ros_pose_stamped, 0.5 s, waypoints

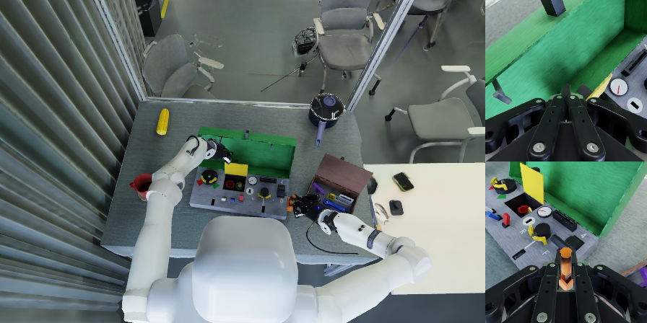R 416 -220 144, 63 53 -57, 63 -77 -2, 15. L 599 56 173, 37 -44 -82, -77 -64 -1, 0. Camera -22 -19 1273, 47 2 -88, 5 -100 1
right_pose: {position: {x: 0.4162, y: -0.2203, z: 0.1445}, orientation: {x: -0.835, y: -0.292, z: -0.435, w: 0.165}}
right_gripper: {position: 0.0149}
left_pose: {position: {x: 0.5985, y: 0.0564, z: 0.1734}, orientation: {x: 0.862, y: -0.408, z: 0.274, w: 0.126}}
left_gripper: {position: 0.0000}

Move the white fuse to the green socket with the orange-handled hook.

right_pose: {position: {x: 0.4156, y: -0.2203, z: 0.1294}, orientation: {x: -0.836, y: -0.293, z: -0.433, w: 0.165}}
right_gripper: {position: 0.0000}
